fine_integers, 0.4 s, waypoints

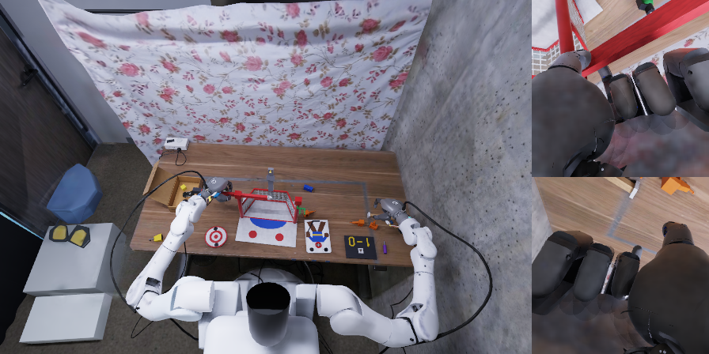R 483 -514 169, 19 18 -97, -95 27 -13, 38, tips -42 -138 236, -42 -187 237, -13 -139 139, 5 -144 129, 24 -149 124. L 527 187 236, 15 -26 -95, 99 8 13, 9, tips -50 158 220, -51 176 222, -25 148 130, -6 152 122, 13 163 111. Camera -184 -19 1426, 56 3 -82, 3 -100 -1
48296,-51381,16919,-17507,22860,484,3826,-4172,-13767,23643,-4203,-18700,23720,-1295,-13875,13944,494,-14360,12933,2401,-14866,12375,52715,18743,23570,19448,20787,-1343,930,-5012,15844,22003,-5138,17642,22193,-2488,14786,13008,-561,15183,12188,1261,16264,11096

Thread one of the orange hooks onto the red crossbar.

47811,-55197,10119,-15651,24475,1780,3575,-4172,-13767,23643,-4203,-18700,23720,-1295,-13875,13944,494,-14360,12933,2401,-14866,12375,52744,18771,23539,19349,20772,-1211,0,-5016,15830,22010,-5115,17585,22171,-2489,14788,13004,-561,15184,12188,1260,16264,11096
